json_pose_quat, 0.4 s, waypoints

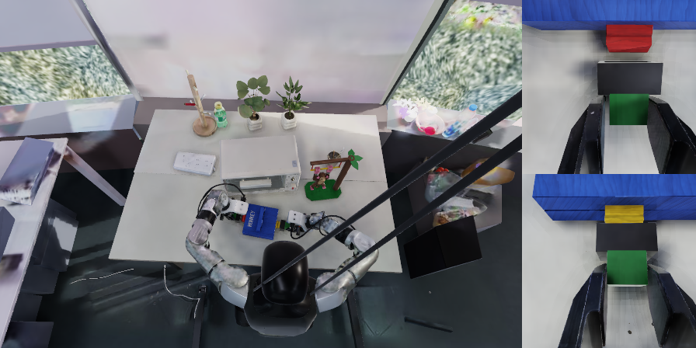R 275 -39 19, 9 69 -72, 99 -14 -1, 24. L 308 190 23, -3 -25 -97, -99 14 0, 24. Camera -84 47 1137, 47 3 -88, 5 -100 -1
{"right": {"position": [0.275, -0.039, 0.019], "rotation": [0.249, -0.701, -0.607, -0.280], "gripper": 0.024}, "left": {"position": [0.308, 0.190, 0.023], "rotation": [0.096, 0.648, -0.751, 0.084], "gripper": 0.024}}

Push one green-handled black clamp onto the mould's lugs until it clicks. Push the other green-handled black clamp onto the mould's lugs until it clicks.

{"right": {"position": [0.275, -0.038, 0.018], "rotation": [0.248, -0.702, -0.607, -0.278], "gripper": 0.000}, "left": {"position": [0.308, 0.187, 0.021], "rotation": [0.097, 0.647, -0.751, 0.085], "gripper": 0.000}}
